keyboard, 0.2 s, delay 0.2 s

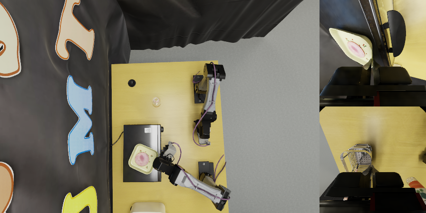R 258 1281 4, 1 93 -36, -100 -1 -8, 3. L -29 1157 -219, -42 89 18, 81 46 -36, 3. Camera 1384, 0 99 11, 100 0 0

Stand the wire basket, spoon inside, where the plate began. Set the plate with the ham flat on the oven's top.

R> f1 w1 x3 L> x3
